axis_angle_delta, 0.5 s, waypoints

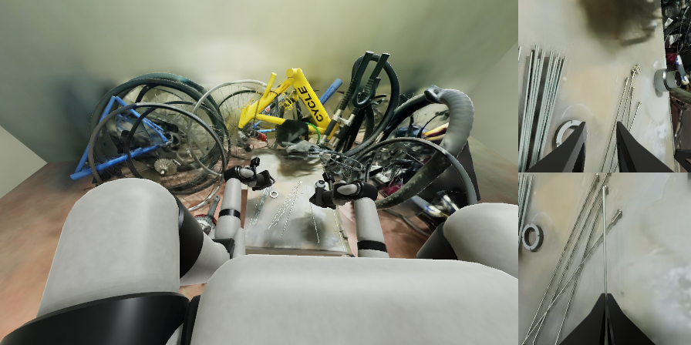R 488 -162 324, 43 40 -81, -1 -89 -45, 1. L 577 15 338, 46 -63 -62, -10 -74 67, 23. Base. Camera 66 64 935, 69 1 -72, 3 -100 0

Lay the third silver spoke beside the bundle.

right position: 1.6 5.8 1.1; rotation: 1.00 0.01 -0.04 11.0; gripper: 0.0
left position: -1.4 -2.3 1.0; rotation: -0.89 0.16 0.42 6.8; gripper: 2.4
